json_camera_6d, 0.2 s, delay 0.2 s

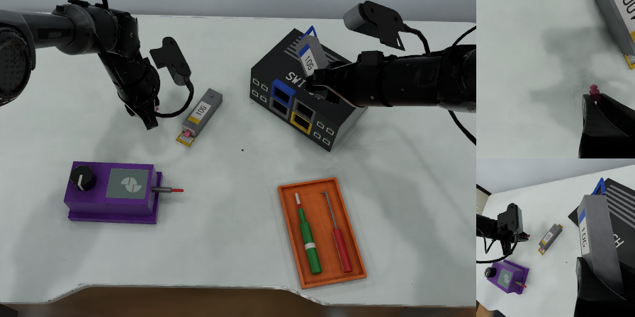R 121 -109 650, -55 -12 82, 83 4 56, 24. L -165 -84 803, 3 41 91, 43 82 -38, 10. Camera 707, 1 -48 -88
{"right": {"position": [0.121, -0.109, 0.650], "rotation": [0.102, -0.992, -0.079, 0.826, 0.041, 0.562], "gripper": 0.024}, "left": {"position": [-0.165, -0.084, 0.803], "rotation": [0.904, -0.401, 0.148, 0.426, 0.821, -0.381], "gripper": 0.010}}

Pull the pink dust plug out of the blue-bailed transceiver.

{"right": {"position": [0.121, -0.109, 0.650], "rotation": [0.102, -0.992, -0.079, 0.827, 0.040, 0.561], "gripper": 0.000}, "left": {"position": [-0.164, -0.082, 0.824], "rotation": [0.866, -0.467, 0.178, 0.496, 0.757, -0.425], "gripper": 0.000}}
